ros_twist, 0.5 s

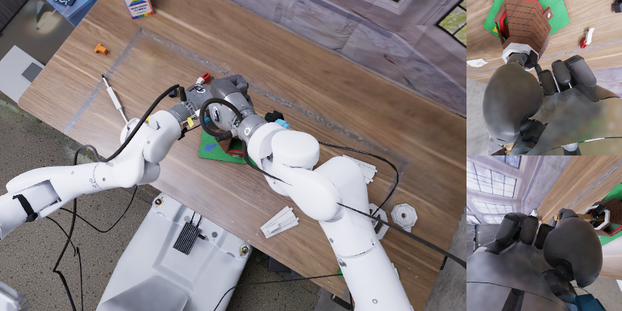R 578 -10 326, 77 1 -64, -2 -100 -4, 12, tips -32 -156 234, -32 -175 235, -13 -152 139, 9 -147 136, 26 -157 126. L 568 18 177, 13 -33 -93, 94 35 1, 24, tips -35 142 237, -34 174 236, -12 143 142, 9 141 144, 23 151 131. Camera 318 -134 956, 20 11 -97, 48 -88 0

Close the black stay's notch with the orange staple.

right_twist: {linear: {x: 0.000, y: 0.000, z: 0.000}, angular: {x: 0.00, y: 0.00, z: 0.00}}
right_gripper: {position: 0.000}
right_thumb: {thumb_x: 0.000, thumb_y: 0.000, thumb_z: 0.000}
right_index: {index_x: 0.000, index_y: 0.000, index_z: 0.000}
right_middle: {middle_x: 0.000, middle_y: 0.000, middle_z: 0.000}
right_ring: {ring_x: 0.000, ring_y: 0.000, ring_z: 0.000}
right_little: {little_x: 0.000, little_y: 0.000, little_z: 0.000}
left_twist: {linear: {x: -0.004, y: 0.090, z: 0.053}, angular: {x: 0.12, y: 0.02, z: -0.03}}
left_gripper: {position: 0.027}
left_thumb: {thumb_x: 0.000, thumb_y: 0.000, thumb_z: 0.000}
left_index: {index_x: 0.000, index_y: 0.000, index_z: 0.000}
left_middle: {middle_x: 0.000, middle_y: 0.000, middle_z: 0.000}
left_ring: {ring_x: 0.000, ring_y: 0.000, ring_z: 0.000}
left_little: {little_x: 0.000, little_y: 0.000, little_z: 0.000}
